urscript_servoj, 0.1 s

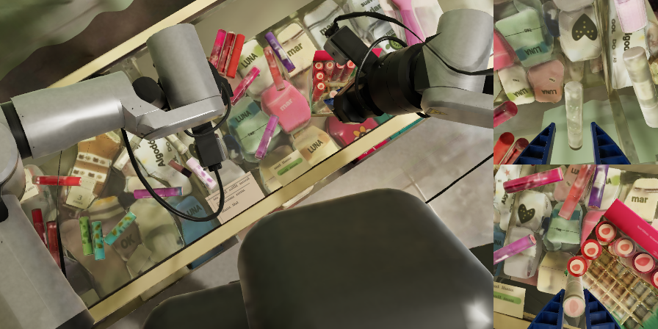R joints -55 -84 53 -130 101 -58 123, 342 -167 90, 27 33 -91, 51 -84 -15, 16. L joints -95 45 -90 -100 -100 -69 3, 399 65 43, 17 2 -98, -13 99 0, 31. Camera 106 40 950, 18 -4 -98, -23 -97 0
servoj([-0.9634, -1.4632, 0.9241, -2.2738, 1.7616, -1.0155, 2.1434]) # right
rq_move(216) # right
servoj([-1.6531, 0.7824, -1.5652, -1.7467, -1.7485, -1.2118, 0.0481]) # left
rq_move(177) # left

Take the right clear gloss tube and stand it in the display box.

servoj([-0.9528, -1.4583, 0.9327, -2.2685, 1.7739, -1.0078, 2.1389]) # right
rq_move(254) # right
servoj([-1.6418, 0.7763, -1.5715, -1.7332, -1.7543, -1.2024, 0.0557]) # left
rq_move(175) # left
